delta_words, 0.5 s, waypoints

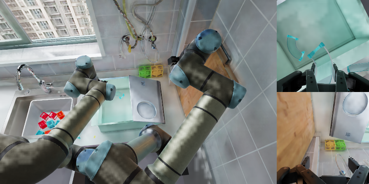R 196 629 566, -5 87 49, -100 -1 -8, 88. L -270 891 540, 0 100 0, -43 0 -90, 40. Camera 1266, -2 84 54, 100 2 0

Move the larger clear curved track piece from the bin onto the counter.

L left 127 down 33 near 9 cw 22 close 39
